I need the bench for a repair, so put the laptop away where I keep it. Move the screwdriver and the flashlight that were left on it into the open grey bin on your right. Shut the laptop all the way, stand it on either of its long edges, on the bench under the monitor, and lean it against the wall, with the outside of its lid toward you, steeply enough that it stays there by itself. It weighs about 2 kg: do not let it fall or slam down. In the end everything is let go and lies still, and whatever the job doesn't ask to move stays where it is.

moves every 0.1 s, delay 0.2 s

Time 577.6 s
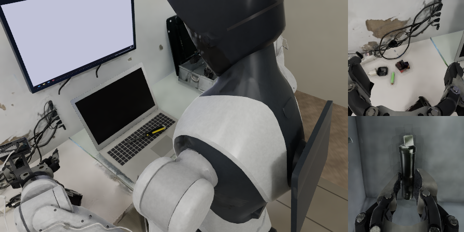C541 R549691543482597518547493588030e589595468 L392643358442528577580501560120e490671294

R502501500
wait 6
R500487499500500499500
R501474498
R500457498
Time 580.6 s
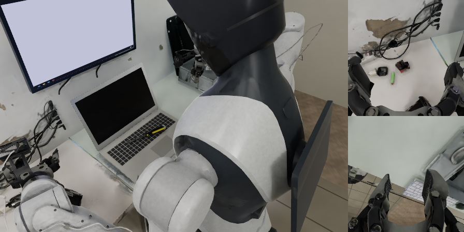C541 R525662492487599507505493600055e604584461 L392643358442528577580501560120e490671294

R478505471500491497500
R477505471500491497500
R477506471500491497500
R476506471500490498500
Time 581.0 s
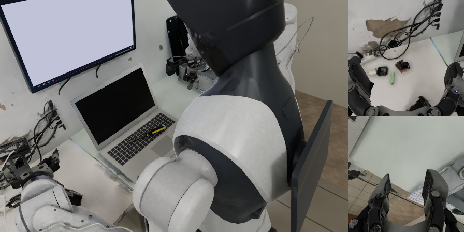C541 R516663481490599506492494600055e595578462 L392643358442528577580501560120e490671294

R477506471499491498500
R477506471499491497500
R476506471500491497500
R476506472500491498500e469501503
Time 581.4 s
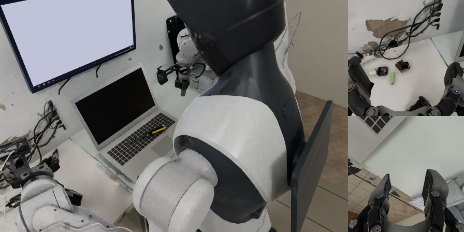C541 R506665470492600503480495598055e584574462 L392643358442528577580501560120e490671294

R476506472500491498500e470504502
R476507471499491497500
R476506470499491497500
R476506471500491498500
